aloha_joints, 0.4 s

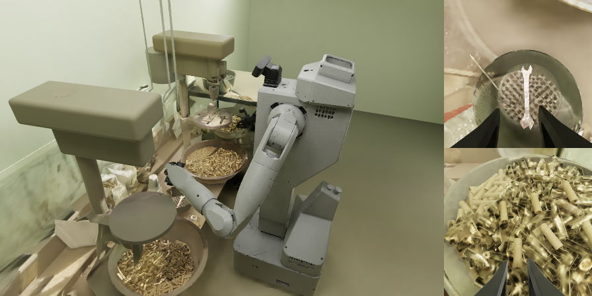R joints 46 -39 -24 127 -52 -29 -14, 401 -452 257, 83 -6 -55, -8 -100 -2, 20. L joints 17 38 -31 -97 -20 31 68, 550 163 157, 18 -43 -89, -98 -15 -13, 38. Camera -145 1185 1240, 31 -76 -56, -93 -38 0
[0.289, 0.659, -0.539, -1.699, -0.353, 0.537, 1.180, 0.42, 0.805, -0.679, -0.417, 2.219, -0.904, -0.511, -0.239, 0.22]

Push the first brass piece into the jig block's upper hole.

[0.289, 0.659, -0.539, -1.699, -0.353, 0.537, 1.180, 0.42, 0.754, -0.640, -0.402, 2.195, -0.849, -0.549, -0.198, 0.22]
